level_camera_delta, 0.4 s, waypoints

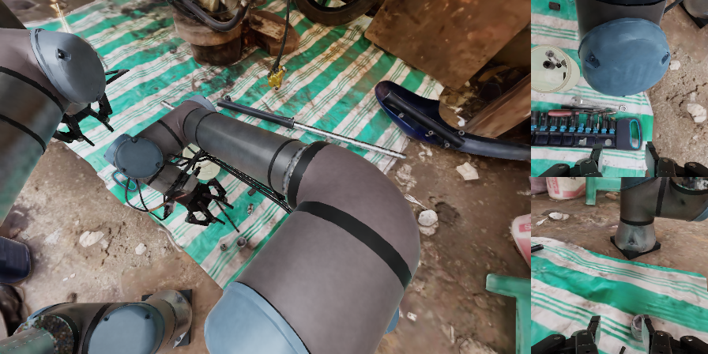R -77 624 165, 72 62 -31, -40 0 -92, 45. L -376 458 314, 0 100 -1, -58 -1 -82, 48. Camera 766, 6 91 42, 100 -7 0

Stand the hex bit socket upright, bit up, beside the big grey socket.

R522464522500500500503
